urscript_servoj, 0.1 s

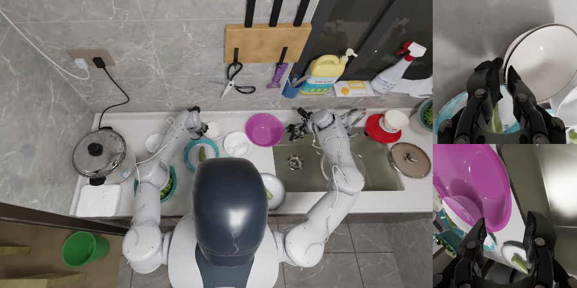R joints 9 -40 -16 -47 44 13 67, 556 -372 332, 22 45 -87, -36 -79 -50, 50. L joints 14 -81 -25 -41 9 29 -61, 617 88 273, 27 -22 -94, 8 -96 26, 5. Camera -2 10 1401, 43 1 -90, -1 -100 -1
servoj([0.1507, -0.7054, -0.2780, -0.8290, 0.7759, 0.2291, 1.1778]) # right
rq_move(148) # right
servoj([0.2363, -1.4051, -0.4414, -0.7168, 0.1507, 0.5065, -1.0655]) # left
rq_move(245) # left

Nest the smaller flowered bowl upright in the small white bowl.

rq_move(150) # right
servoj([0.2047, -1.3625, -0.4440, -0.7939, 0.1507, 0.5465, -1.1104]) # left
rq_move(255) # left
